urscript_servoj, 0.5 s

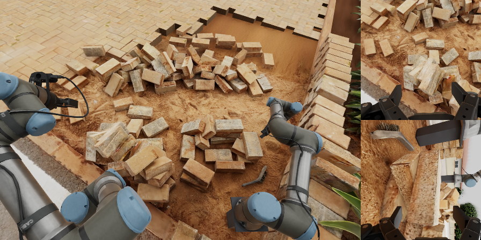R joints -115 -177 -27 -136 120 -255, 543 -652 164, -55 79 -29, -9 28 96, 88. L joints -45 -54 -111 -85 71 41, 375 455 716, 49 -1 -87, 1 -100 2, 88. Camera -140 -28 1360, 57 -2 -82, -1 -100 1
servoj([-2.0078, -3.0874, -0.4692, -2.3760, 2.0921, -4.4574]) # right
rq_move(0) # right
servoj([-0.7851, -0.9342, -1.9355, -1.4854, 1.2382, 0.7087]) # left
rq_move(0) # left

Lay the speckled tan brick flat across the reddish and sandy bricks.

servoj([-2.0021, -3.1101, -0.4575, -2.3870, 2.1011, -4.4977]) # right
